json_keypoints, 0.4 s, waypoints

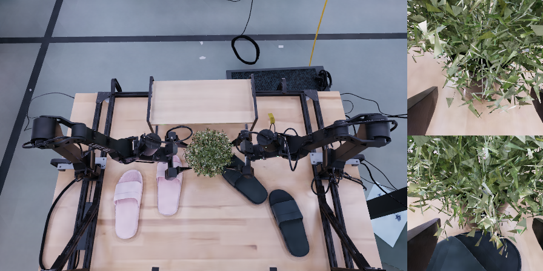R 40 -79 89, 1 88 -48, 100 -2 -1, 80. L 38 74 89, 5 -87 -48, -100 -6 0, 80. Camera -293 3 1050, 40 1 -92, 0 -100 -2
{"right": {"points": [38.5, -184.1, 146.8, -9.7, -77.7, 89.9, 90.0, -79.8, 88.8]}, "left": {"points": [31.5, 178.8, 147.2, -12.1, 70.9, 89.3, 87.5, 77.0, 88.9]}}

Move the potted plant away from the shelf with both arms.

{"right": {"points": [39.3, -146.4, 130.8, -8.9, -39.8, 74.2, 90.9, -42.0, 73.0]}, "left": {"points": [33.2, 140.8, 132.6, -10.4, 32.9, 74.8, 89.2, 38.8, 74.6]}}
